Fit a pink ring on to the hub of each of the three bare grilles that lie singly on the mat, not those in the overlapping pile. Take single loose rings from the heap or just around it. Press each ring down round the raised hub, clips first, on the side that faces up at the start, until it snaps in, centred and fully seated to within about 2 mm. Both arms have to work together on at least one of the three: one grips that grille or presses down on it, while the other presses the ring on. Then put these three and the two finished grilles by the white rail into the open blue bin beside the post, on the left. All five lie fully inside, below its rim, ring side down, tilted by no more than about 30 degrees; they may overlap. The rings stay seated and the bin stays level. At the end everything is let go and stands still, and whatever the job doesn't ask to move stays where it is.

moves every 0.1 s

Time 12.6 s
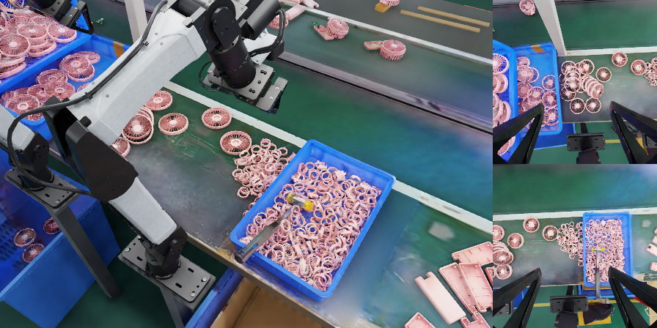C548 R506616396525589539583501444098 L399615466527587541583501444098

L513508497500505500500
L526515494500511501500
L536521491500515501500
L526512494501511500500
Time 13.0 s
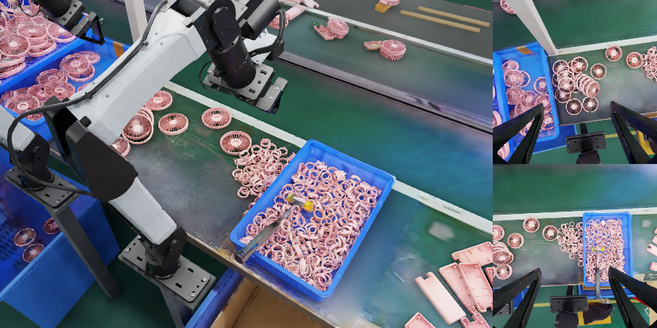C548 R506616396525589539583501444098 L407621463530589535576500435098

L525510497502510499500
L529512497503511499500
L536518494502515500500
L528514495502512500500
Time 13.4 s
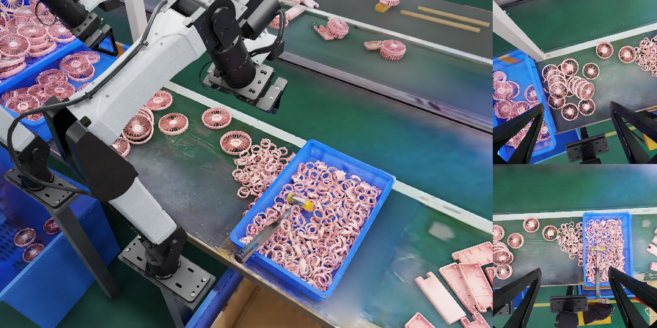C548 R506616396525589539583501444098 L416626460534589531567500425098

L528513498502511500500
L531515497502513500500
L538520495501516501500
L529516496501513501500
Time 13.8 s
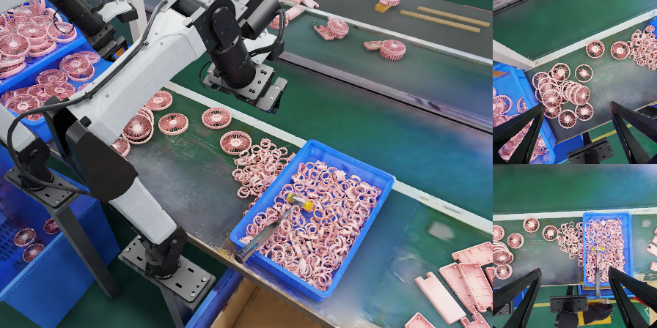C548 R506616396525589539583501444098 L424630458537589527558501418098

L529516497501512500500
L532516495501514499500
L538520493501517499500
L531517494500514499500
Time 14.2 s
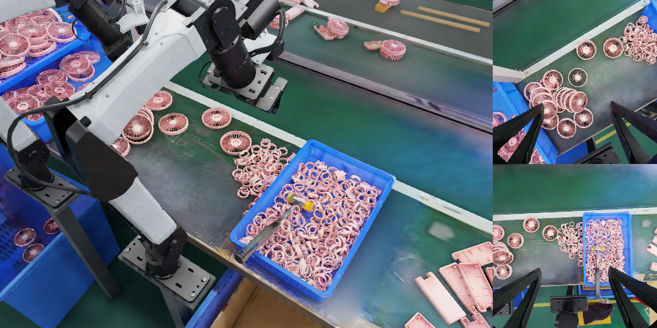C548 R506616396525589539583501444098 L435637456539590521545502411098

L531516494500514499500
L534516493500515499500
L540520491500517499500
L532516491499514499500
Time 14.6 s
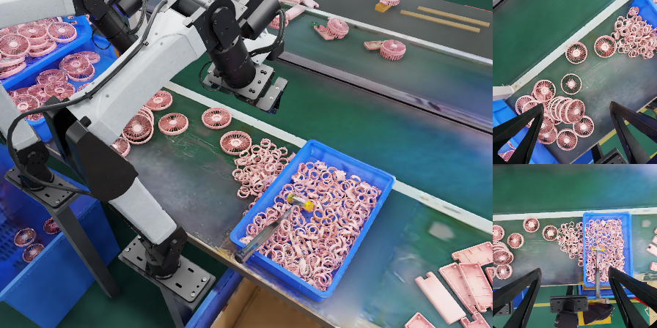C548 R506616396525589539583501444098 L444643454540590515532502405098

L532514492500514498500
L534514492500515498500
L540518490500518499500
L533514492499515499500
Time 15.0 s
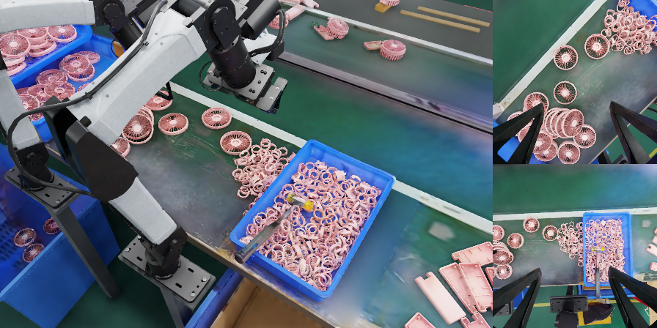C548 R506616396525589539583501444098 L453651452539592508519501402098

L535509493500515497500
L537506493501516496500
L544510492501518496500
L535509492500515497500
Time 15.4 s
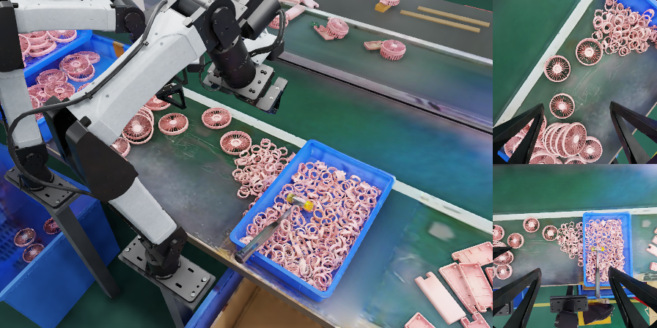C548 R506616396525589539583501444098 L462655450540592504507501400098

L534511491499515498500
L535510491499516497500
L542513490499519497500
L533511489499515498500
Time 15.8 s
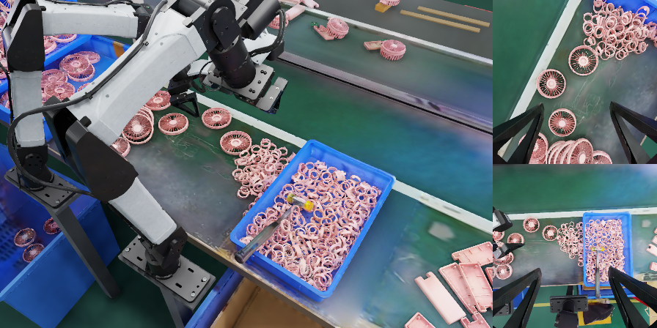C548 R506616396525589539583501444098 L473662448540592497491500400098

L532513488498516498500
L533512488498516498500
L541515488498519498500
L530513488498515500500
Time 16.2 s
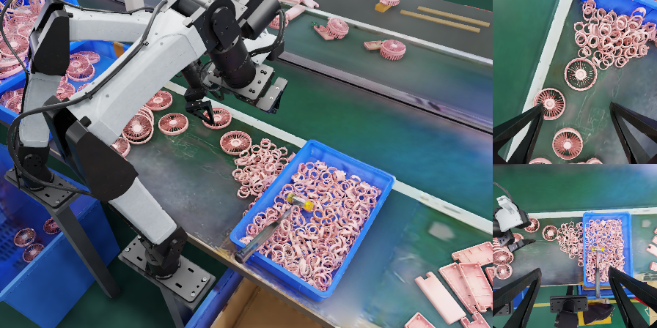C548 R506616396525589539583501444098 L483666447540591492479501402098

L521519487497514501500
L514520488497511501500
L516520490497511500500
L516519490497510500500
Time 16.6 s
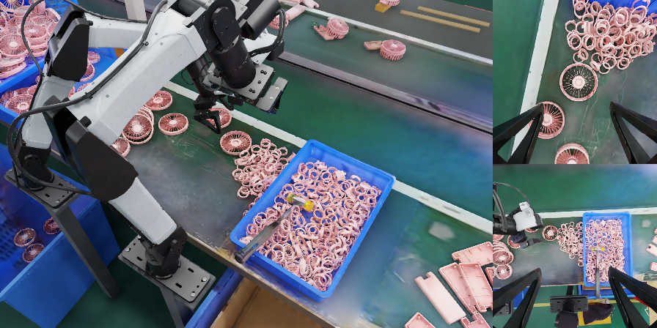C548 R506616396525589539583501444098 L488673445537592487469499405098

L513516491498508499500
L509512493498506498500
L507510494498504498500
L505512495498503499500
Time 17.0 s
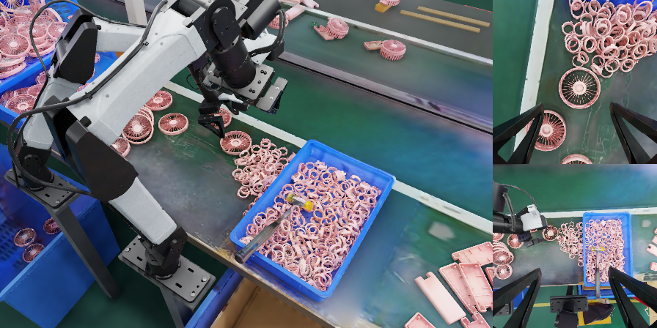C548 R506616396525589539583501444098 L491676444538592486465500406098

L502516494497503500500
L500519493497503501500
L500519492496503501500
L501517492497503501500
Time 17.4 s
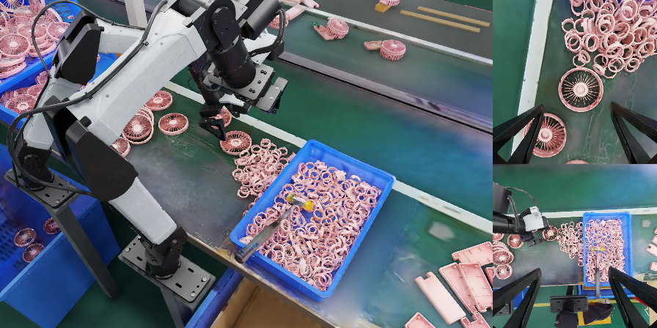C548 R506616396525589539583501444098 L492679445538591486464501407098

L501513493497503501500
L500510492497503501500
L499509492497503501500
L499509493497502501500
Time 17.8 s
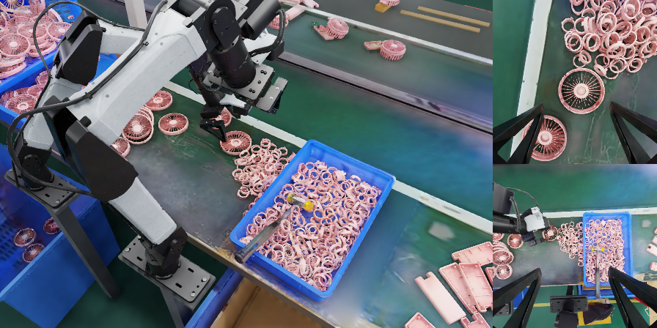C548 R506616396525589539583501444098 L492680445538591486464501407098

L499509493496502501500
L499508493496502501500
L499508492496502502500
L499508493497502502500
L499508493497502502500
L499507493497502501500
